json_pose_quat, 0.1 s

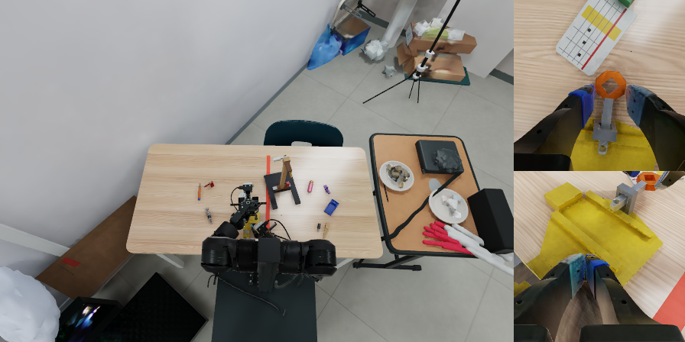R 223 68 14, 65 64 -41, 70 -71 0, 0. L 339 92 28, 49 5 -87, 10 -100 0, 26. Camera -160 24 1328, 46 2 -89, 4 -100 0
{"right": {"position": [0.223, 0.068, 0.014], "rotation": [0.208, -0.776, -0.318, -0.504], "gripper": 0.000}, "left": {"position": [0.339, 0.092, 0.028], "rotation": [0.015, -0.966, -0.046, -0.252], "gripper": 0.026}}

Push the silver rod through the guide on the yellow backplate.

{"right": {"position": [0.221, 0.066, 0.011], "rotation": [0.205, -0.782, -0.321, -0.493]}, "left": {"position": [0.332, 0.091, 0.028], "rotation": [0.012, -0.967, -0.047, -0.251], "gripper": 0.000}}
